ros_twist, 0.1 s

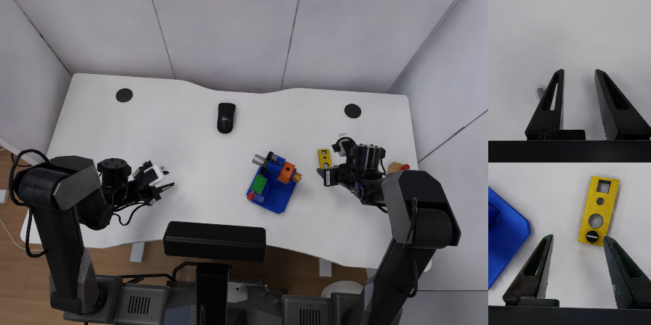R 400 -266 63, 51 31 -80, 31 -94 -16, 51. L 320 204 68, 55 -56 -61, -80 -57 -20, 30. Camera 40 -35 947, 37 2 -93, 9 -100 1

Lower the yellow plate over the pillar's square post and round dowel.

right_twist: {linear: {x: 0.002, y: -0.001, z: -0.012}, angular: {x: -0.16, y: 0.00, z: -0.09}}
right_gripper: {position: 0.052}
left_twist: {linear: {x: -0.018, y: 0.073, z: -0.005}, angular: {x: -0.07, y: 0.17, z: 0.27}}
left_gripper: {position: 0.030}
